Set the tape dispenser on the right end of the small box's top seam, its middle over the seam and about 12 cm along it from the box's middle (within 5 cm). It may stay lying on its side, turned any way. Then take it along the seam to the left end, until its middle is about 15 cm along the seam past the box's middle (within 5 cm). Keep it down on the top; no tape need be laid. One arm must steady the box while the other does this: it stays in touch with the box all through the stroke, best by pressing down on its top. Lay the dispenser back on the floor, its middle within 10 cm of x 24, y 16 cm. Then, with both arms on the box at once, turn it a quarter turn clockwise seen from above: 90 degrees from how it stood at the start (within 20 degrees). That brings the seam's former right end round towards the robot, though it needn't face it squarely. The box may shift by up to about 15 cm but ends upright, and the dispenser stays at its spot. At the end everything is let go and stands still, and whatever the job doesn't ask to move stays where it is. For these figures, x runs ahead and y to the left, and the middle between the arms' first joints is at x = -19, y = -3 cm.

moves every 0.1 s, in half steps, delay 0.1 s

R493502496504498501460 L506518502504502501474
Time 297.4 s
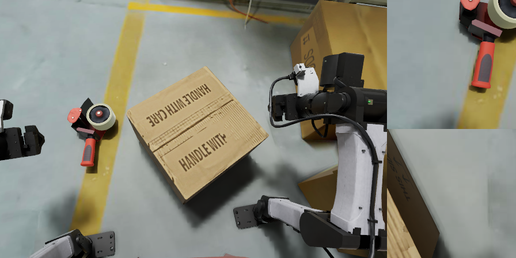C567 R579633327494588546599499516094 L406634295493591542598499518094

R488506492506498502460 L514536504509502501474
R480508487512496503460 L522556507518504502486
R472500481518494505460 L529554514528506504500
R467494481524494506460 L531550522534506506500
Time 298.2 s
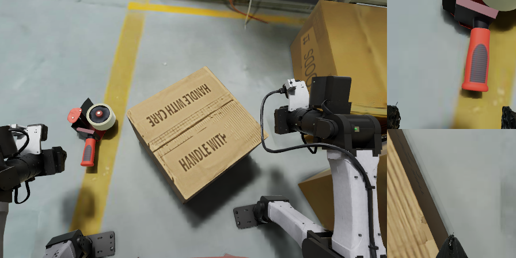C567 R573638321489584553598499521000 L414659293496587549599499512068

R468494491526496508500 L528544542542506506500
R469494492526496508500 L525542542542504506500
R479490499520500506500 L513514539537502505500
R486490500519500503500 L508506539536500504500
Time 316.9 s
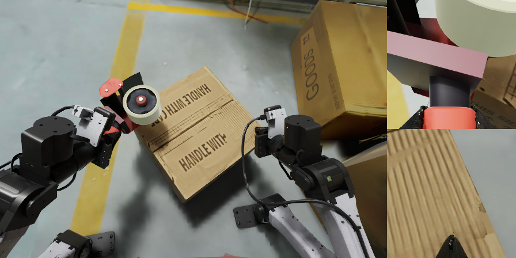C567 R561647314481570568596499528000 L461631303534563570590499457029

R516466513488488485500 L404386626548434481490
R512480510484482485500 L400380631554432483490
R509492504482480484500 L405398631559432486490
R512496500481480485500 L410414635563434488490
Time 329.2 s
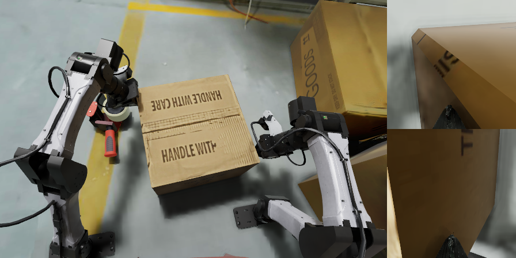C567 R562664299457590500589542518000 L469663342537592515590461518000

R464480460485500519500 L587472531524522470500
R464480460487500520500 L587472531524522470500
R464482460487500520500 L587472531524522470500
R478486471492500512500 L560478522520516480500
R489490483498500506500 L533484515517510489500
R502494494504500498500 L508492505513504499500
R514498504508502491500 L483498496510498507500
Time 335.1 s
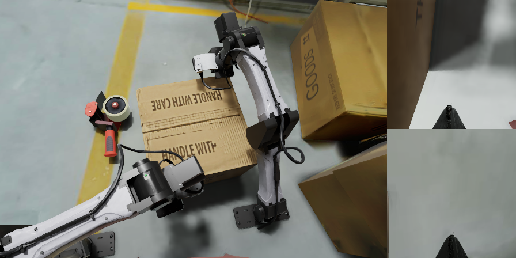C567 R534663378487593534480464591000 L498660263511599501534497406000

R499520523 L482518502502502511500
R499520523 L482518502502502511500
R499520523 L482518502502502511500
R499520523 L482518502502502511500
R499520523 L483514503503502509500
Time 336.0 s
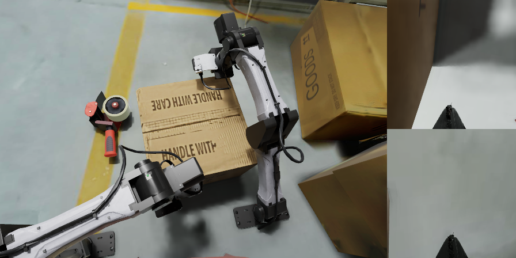C567 R534663378487593534480464591000 L496662263507600502534500406000

R501512520 L496502499
R501514520 L496502499
R500514519 L496502499
R500514519 L496502499
R500514519 L496502499
R501514520 L496502499
R500514519
R500514519
R501514520
R501514520
R501514520
R504520505498502496500 L498500511503500499500
R507524490494500494500 L496500521
R511530476490500493500 L495500533507498500500
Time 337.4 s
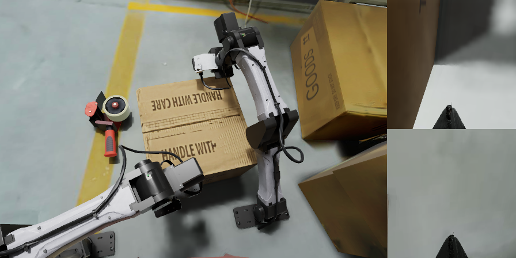C567 R534664378487593533480464591000 L495663263506600503533501405000

R514526464488500492500 L495500540507496500500
R519506448485504497500 L492498549512494500500
R530512424469506499500 L488496554514492500500
R548514397451514509500 L473494566520484499500
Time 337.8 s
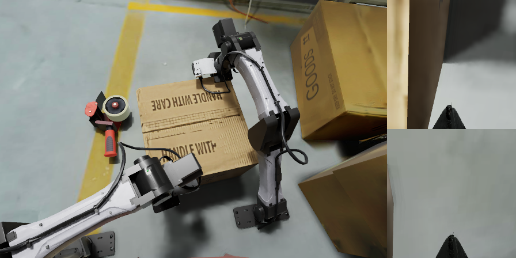C567 R534669377488594532479466592000 L493663266504600504532502405000

R561516370435520520500 L458492583526476500500
R571512355423530534500 L444486597544466498500
R585510340412538540500 L428480613565456499500
R595508335405542543500 L416474625580448495500
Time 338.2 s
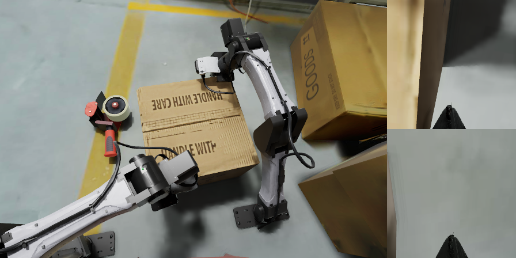C567 R534667376471592528486467593000 L493664268508600506533503406000

R595506335404544545500 L414464632588440490500
R590508332404544533500 L414458632589438481500
R500500500500500500500 L500500500500500500500
R500500500500500500500 L500500500500500500500
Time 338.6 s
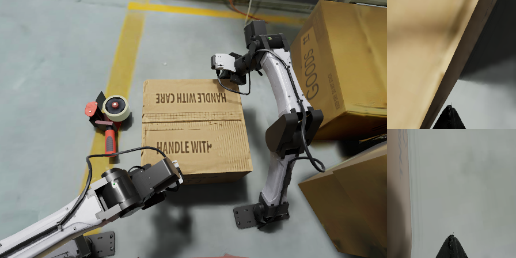C567 R541665372454587520501478598000 L485665274511595529544522413000

R491506511502498489500 L510498499
R492496505502498494500 L505490508505498492500
R494492501 L510482511508498488500
R496490499 L511480512509498487500
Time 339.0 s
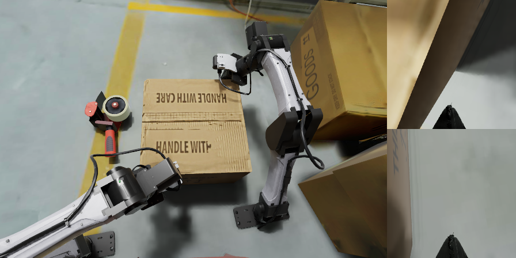C567 R542667373455587518502480598000 L483668273506597525542520412000

R494490501 L510480511509498487500
R494488501 L511480512509498487500
R494488501 L511478512509498487500
R494488501 L513476513509498487500
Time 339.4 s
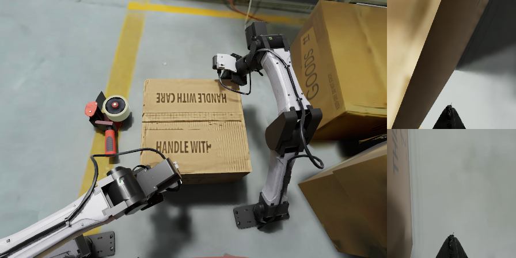C567 R542668373455588518501480598000 L483668273505597525542520412000

R494488501 L513476513509498487500
R499486497502500489500 L515466517506494487500
R501486491499502483500 L516456523503490488500
R504484486498502477500 L519448526500488488500
R507484478495502475500 L519446529498484489500
R512490455485504483500 L509456542508482488500
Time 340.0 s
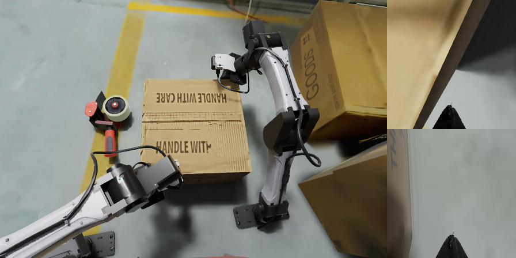C567 R542668373461591518500481598000 L484665274504597523543519412000

R522496438474508492500 L505458558523478486500
R532496418461516508500 L494454582543470478500
R538494394447522523500 L484448602561464473500
R546488375440528530500 L471442617576456464500
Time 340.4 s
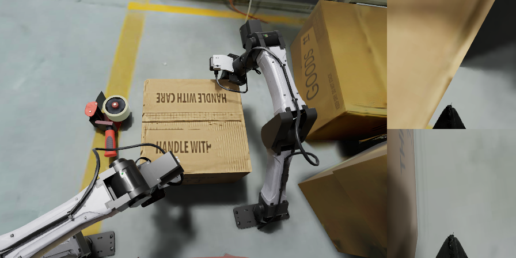C567 R541668371462591516500483598000 L484664274504597522545518412000

R558486356430534531500 L455434631588448457500
R562486342426538519500 L449430641578444450500
R549486336424536510500 L448426645567444446500
R535476337431532503500 L454424654549450439500
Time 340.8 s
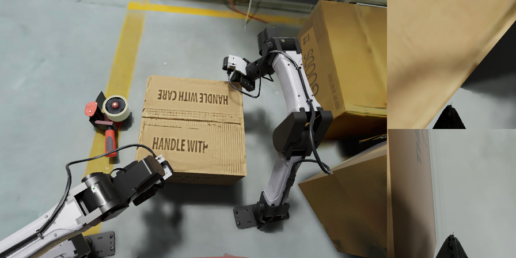C567 R549668365450586511516497599000 L479665280516590540557524422000

R530470333432532501500 L468420656538460434500
R527466334435532501500 L480418659534466441500
R522460335440532501500 L493416658533472453500
R512458338441532502500 L509416659533476464500
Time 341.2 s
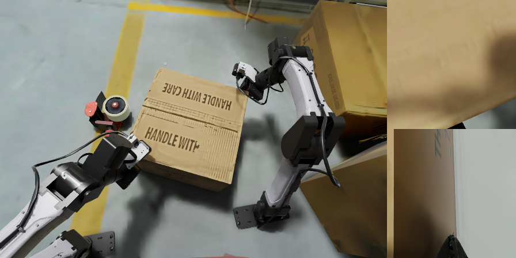C567 R556669355450586505532513594000 L469665290525589539575508434000

R508454338443534503500 L512416668535476472500
R498450339445534504500 L516414673540490476500
R491448339443534506500 L523416673542506475500
R482446340446534510500 L531416673548524474500
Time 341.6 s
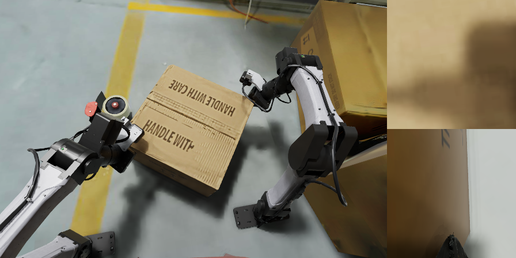C567 R561669345452588502548524584000 L465665299522592532581501441000

R477446344447534511500 L540416669551538473500
R500500500500500500500 L500500500500500500500
R500500500500500500500 L500500500500500500500
R495500508 L506500483
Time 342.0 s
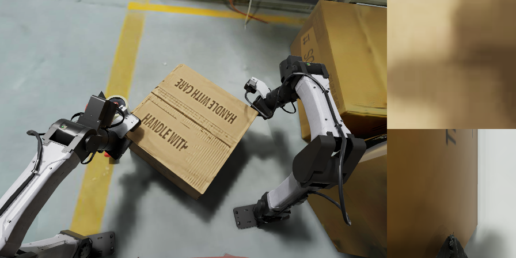C567 R563670337454589499558531576000 L461668304520594526579500438000

R495488492 L505482503508496495500
R495482492 L504474512512494493500
R495482492 L504474512512494493500
R488472492507498504500 L505462522518494490500
R481462492508496505500 L505450532525492488500
R474454492509494508500 L505438539531490485500
R468446494510494511500 L506428549537490484500
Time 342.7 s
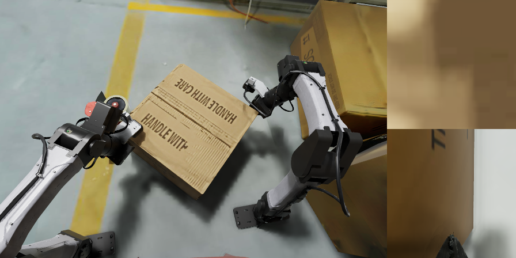C567 R563671338454589498557531576000 L462670302519595524578500438000

R466438494511492512500 L508422558541490481500
R465436491508492513500 L509420563544488481500
R466444468498496513500 L512422573542492480500
R467452448490498512500 L517420580542498480500
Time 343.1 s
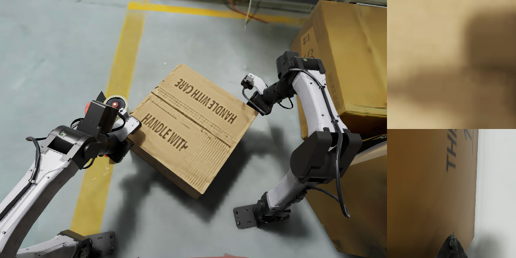C567 R560667340452588500554530578000 L462666305522592533579503439000

R470460425480504513500 L519420596541508481500
R470460407472512513500 L523414615545516479500
R471458388465518513500 L526414632545526479500
R471458369458524513500 L529412650550532478500
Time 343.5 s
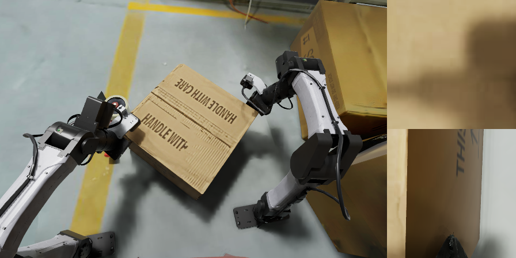C567 R559666339451587500555531577000 L461665307524592530577501436000

R471458362452528514500 L532416657552538479500
R469456361451530513500 L543418654551542476500
R468456362451530513500 L551418645550546475500
R467458364452530512500 L558420638549546472500
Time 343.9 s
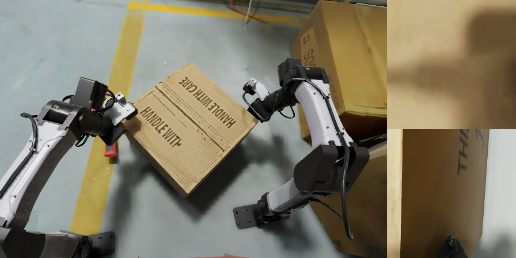C567 R560666332452588500565536567000 L457665317527593525568500427000

R466458373456524512500 L563422623547542471500
R464458383461518513500 L565424605546536470500
R462458397464512515500 L565424588544526469500
R462460404469506515500 L564426578542520468500
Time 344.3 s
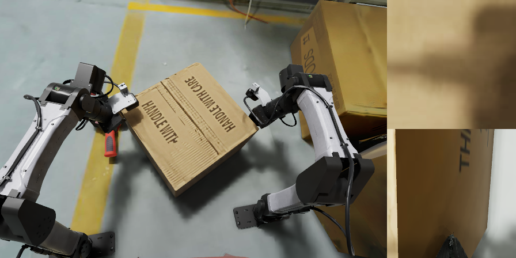C567 R560666326453588500573539556000 L457664325530593523558502418000

R462460408470502516500 L563426572542516468500
R462458408472500517500 L563426572541516467500
R462460408473500516500 L563426572541514467500
R462458408473500516500 L563426572541514467500
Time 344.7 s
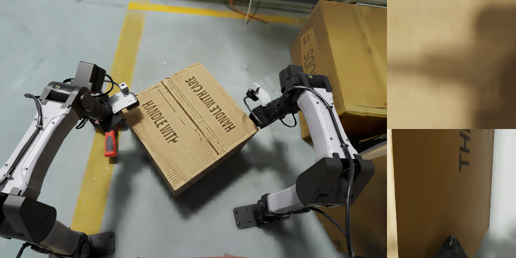C567 R560666326453588499574540554000 L457664325530593523556502417000

R462458408473500516500 L561426571540514469500
R462460408475498517500 L561426571541514467500
R474464430483498511500 L542436553535508475500
R485470454492498505500 L523446534528502483500
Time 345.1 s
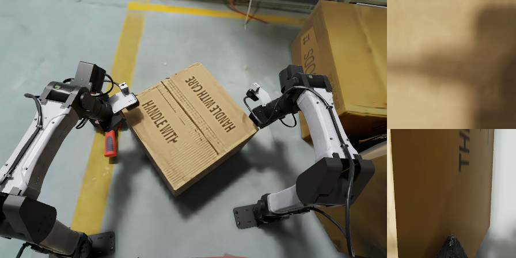C567 R560666326453588499575540553000 L457664325530593523556502417000

R495476475503500499500 L503456517521498490500
R506482499512500493500 L486466500516492498500
R514470504519500481500 L477450495517490504500
R522460510527502473500 L474434492522490510500
R524436511535502465500 L476412496524490511500
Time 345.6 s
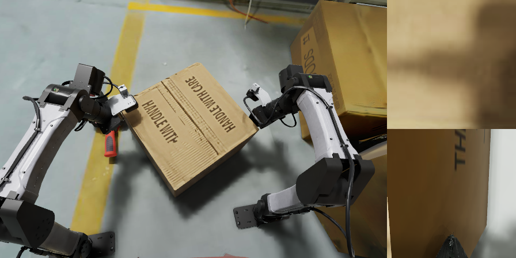C567 R561667326456590500576537554000 L456664324528593524556504417000

R523410513542504461500 L479402496524490511500
R522392514546504458500 L484394499524490511500
R523390508543506459500 L489390498524492511500
R527394503541508460500 L489388495522492510500
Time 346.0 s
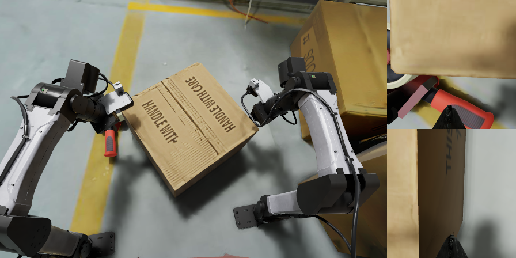C567 R562658329472595513579515559000 L452656323519593530557514419000

R529398495536510459500 L487388491522490510500
R528410490530510465500 L487404491519490508500
R528422487529510471500 L489422491516490505500
R527442484520510480500 L493444493513492502500
